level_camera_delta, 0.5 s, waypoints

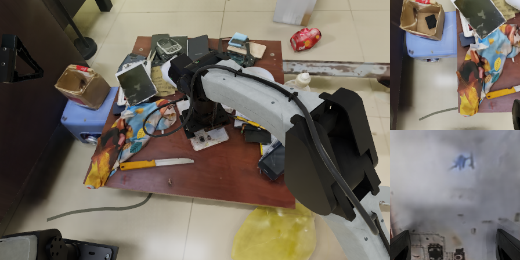R -7 546 300, -2 100 5, 94 0 35, 71. L -331 253 267, 5 89 45, 99 0 -12, 98. Camera 561, -5 87 48, 100 6 0

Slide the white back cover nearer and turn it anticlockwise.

R502500499500493500527 L500500500
